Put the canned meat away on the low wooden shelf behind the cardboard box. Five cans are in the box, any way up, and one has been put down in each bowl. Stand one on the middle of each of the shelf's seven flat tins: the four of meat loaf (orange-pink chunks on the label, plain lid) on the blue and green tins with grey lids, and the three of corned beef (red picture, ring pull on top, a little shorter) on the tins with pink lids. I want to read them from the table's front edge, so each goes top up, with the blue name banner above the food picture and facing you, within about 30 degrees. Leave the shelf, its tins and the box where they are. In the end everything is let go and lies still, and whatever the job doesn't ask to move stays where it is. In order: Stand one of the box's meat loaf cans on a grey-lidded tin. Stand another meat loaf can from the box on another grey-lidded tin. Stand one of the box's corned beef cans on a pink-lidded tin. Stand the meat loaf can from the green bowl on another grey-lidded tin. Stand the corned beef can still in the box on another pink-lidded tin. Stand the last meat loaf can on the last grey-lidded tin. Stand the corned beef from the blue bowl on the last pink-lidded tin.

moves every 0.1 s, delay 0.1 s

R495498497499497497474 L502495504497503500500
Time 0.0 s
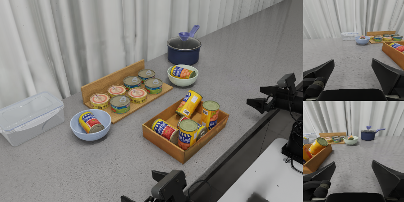C534 R595639465427518566568500574099 L492639362427517566568505573099

R491495494498494495474 L503490509494505500500
R482490489496488491486 L505479518490510501500
R476481486495485489500 L506464526487514504500
R470471483496483488500 L506452532487517505500
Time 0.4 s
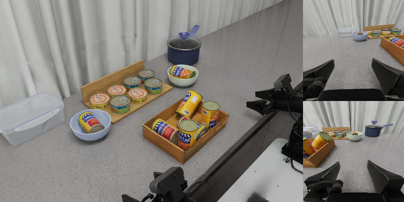C534 R592642462424528558561499580074 L493641365433527569573511567099

R468469482496482488500 L505451535487517505500
R465470480497482488500 L504453536487518505500
R464471479496482488500 L503455537487518505500
R474476486498488492500 L501465526492513505500
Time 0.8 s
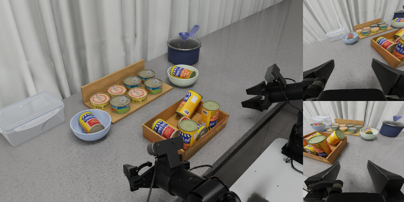C534 R582636456419544539541496591074 L495630376446538575584523549099

R474477485498490493500 L501467525494513504500
R471477483498489492500 L501466526494515503500
R473477484498491493500 L501466525495514503500
R472475482499491493500 L502464525497515503500
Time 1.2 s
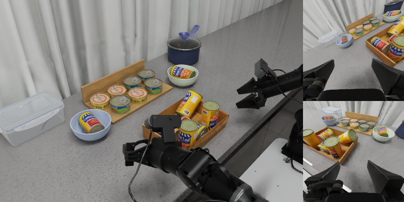C534 R573632449420555524526496596074 L495625383456547576589531532099

R470475480499491493500 L503464525497515502500
R469474479499490493500 L503464524497515502500
R469475478499490493500 L504468521499513502500
R469477475499490492500 L505472517500511501500
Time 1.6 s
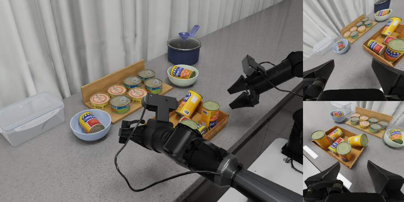C534 R564628442425564513514496599074 L494618390466553578592535516099

R468477472499490492500 L505475515501509500500
R477480481500493495500 L506476511502507500500
R478482480499494495500 L507478508504505500500
R476481476499494494500 L507480506505503499500
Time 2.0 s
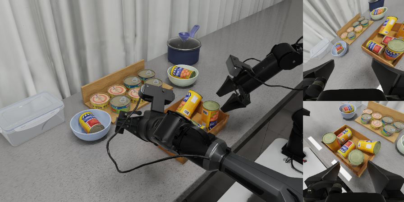C534 R555626433432573504503497600074 L494617393471557577593537507099

R472479471499492492500 L507481505505503499500
R480481479500494495500 L507481505505503499500
R482484480500495495500 L507481505505503499500
R483486480500495495500 L506485504504502499500
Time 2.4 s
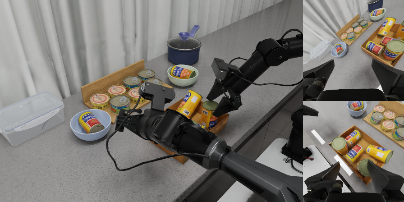C534 R546625425439579498495498600074 L494615393473556578593536506099

R483485479500494495500 L504491503503501499500
R486485481499495497500 L502495501
R490484485499496498500 L502497500
R495483492
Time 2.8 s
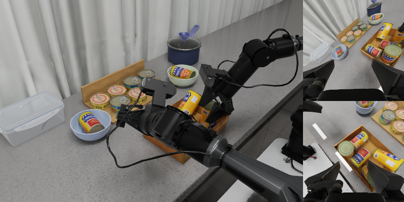C534 R539627418446584494489499599074 L495613394474554580593535506099

R497482494500498500500
R498483495500498500500
R498483494
R498483495500498501500
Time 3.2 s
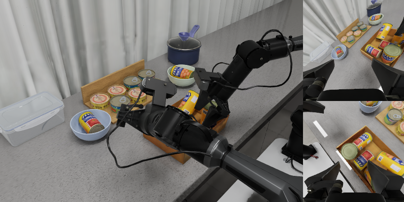C534 R537628415449586493486500599074 L495612394474554580593535506099

R499482495499498501500
R499482495499498500500
R500482496
R502481498
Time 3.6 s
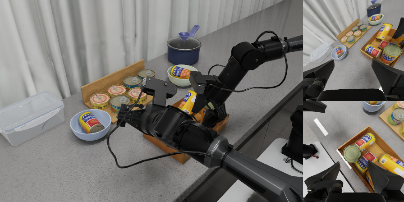C534 R535629413452587492484501599074 L495612394474553580593535506099

R503479500
R504478501
R505478501500499503500
R505478501500499503500
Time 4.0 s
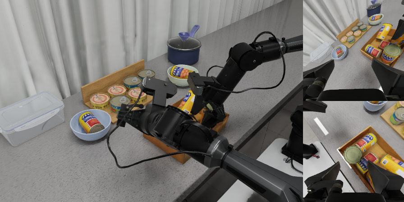C534 R534629412453588491484501599074 L495612394474553580593535506099

R505478501
R504481501
R504485501
R502491501
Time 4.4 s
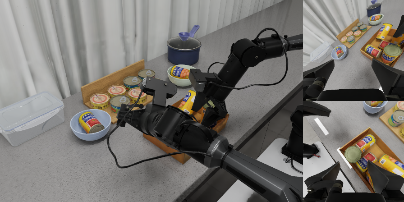C534 R535626412452587491483501599074 L495612394474553580593535506099

R501496500
hold
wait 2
R496504499500500500495
R492509498500500500495
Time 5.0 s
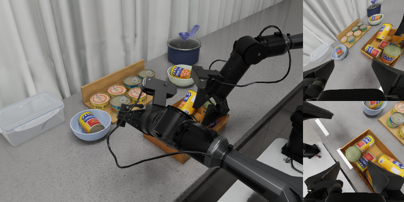C534 R535624412451587491483501599073 L495612394474553580593535506099

R487516496
R483521496
R483523496
R488519497
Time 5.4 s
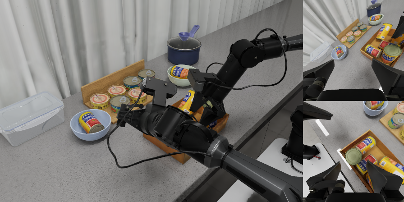C534 R532627411450586491483501598070 L495612394474553580593535506099

R490518498
R491517499
R491517499
R492516499
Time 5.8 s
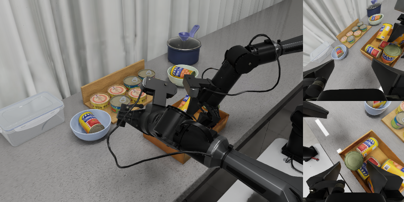C534 R530631411450586491483501598070 L495612394474553580593535506099

R492515499
R493515499
R493514499
R495512500
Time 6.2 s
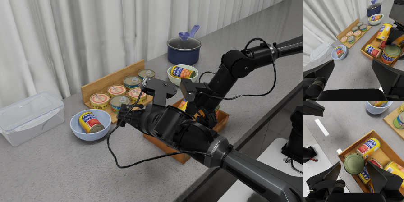C534 R528633410451586491482501598070 L495612394474553580593535506099

R496510500
R497508500
R498507500
R498507500
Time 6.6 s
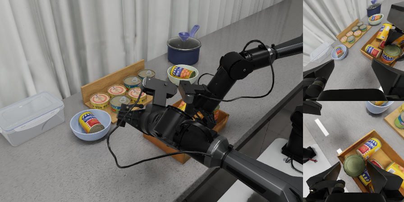C534 R527635410451587491482501598070 L495612394474553580593535506099

R498507500
R498506501
R499504501
hold
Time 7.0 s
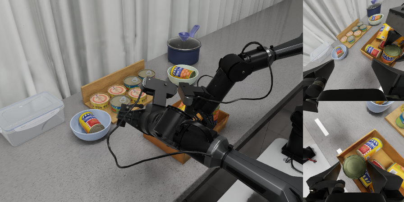C534 R527636410451587491482501598070 L495612394474553580593535506099

hold
hold
hold
R500500500500500500460 L500500500500500500473
R500500500500500500460 L500500500500500500473
